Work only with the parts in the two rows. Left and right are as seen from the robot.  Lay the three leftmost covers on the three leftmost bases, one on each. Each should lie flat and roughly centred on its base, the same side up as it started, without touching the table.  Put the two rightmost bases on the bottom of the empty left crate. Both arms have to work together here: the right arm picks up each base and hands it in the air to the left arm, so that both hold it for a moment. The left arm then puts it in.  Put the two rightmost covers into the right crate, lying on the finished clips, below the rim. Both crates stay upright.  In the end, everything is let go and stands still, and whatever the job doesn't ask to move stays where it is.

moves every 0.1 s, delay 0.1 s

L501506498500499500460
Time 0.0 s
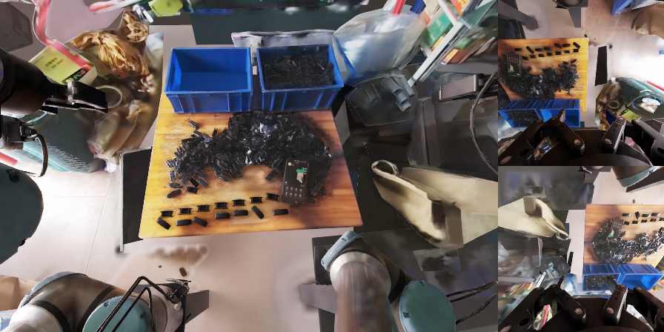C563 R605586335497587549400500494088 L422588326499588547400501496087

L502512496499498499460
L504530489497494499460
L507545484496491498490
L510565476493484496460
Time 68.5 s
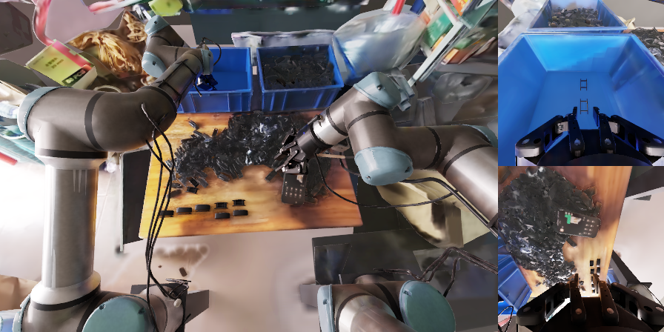C563 R524645326453588498504500400035 L467681441553585502504500400038

L500409501
L500416500
L500425500
L500441500
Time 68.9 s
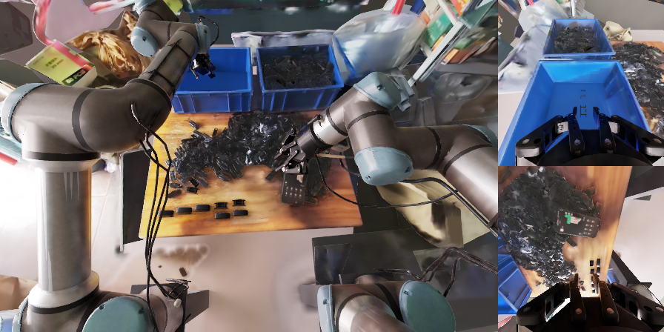C563 R524645326453588498504500400035 L467661441553585502504500400038

L500455500
L500469500
L500480500
L500487500
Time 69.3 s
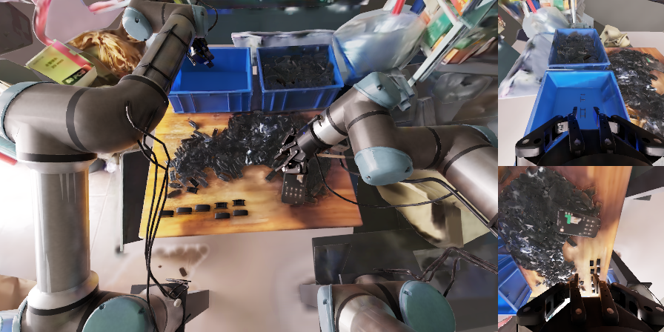C563 R524645326453588498504500400035 L467650441553585502504500400038

L500491500
L500493500
L500495500
L500496500
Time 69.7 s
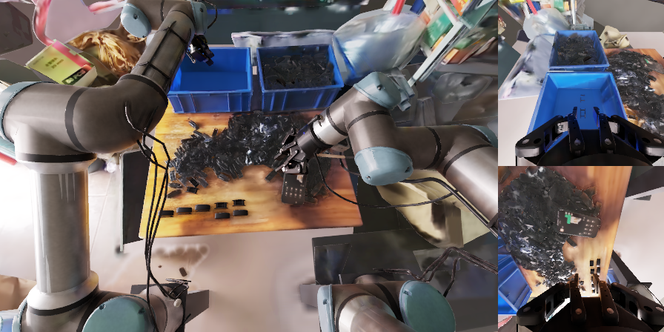C563 R524645326453588498504500400035 L467648441553585502504500400038

L500498500
hold
hold
hold
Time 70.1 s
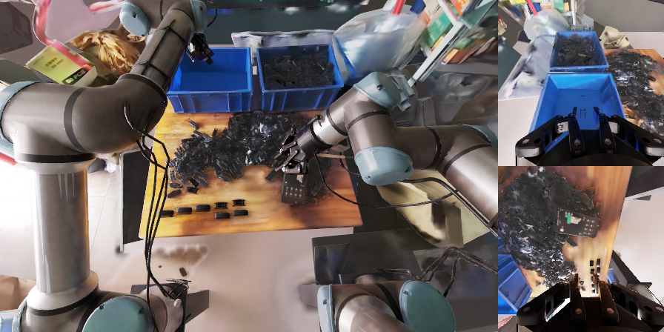C563 R524645326453588498504500400035 L467647441553585502504500400038

hold
hold
hold
hold
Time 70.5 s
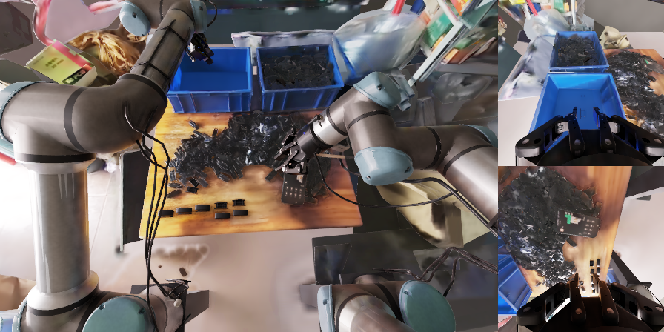C563 R524645326453588498504500400035 L467647441553585502504500400038

hold
hold
hold
hold
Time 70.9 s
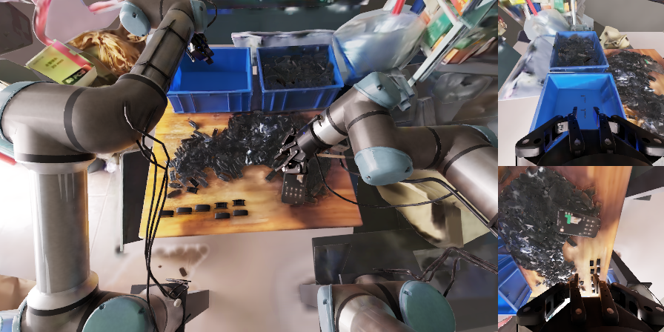C563 R524645326453588498504500400035 L467647441553585502504500400038

hold
hold
hold
hold
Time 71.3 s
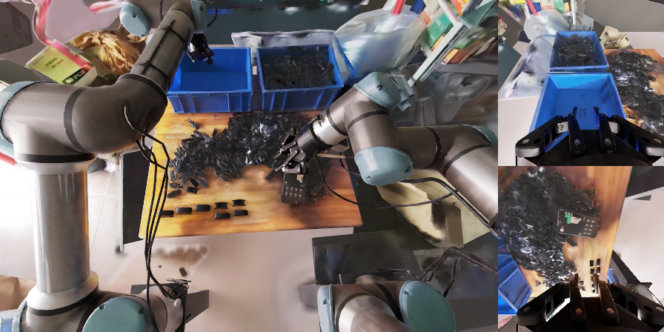C563 R524645326453588498504500400035 L467647441553585502504500400038

done
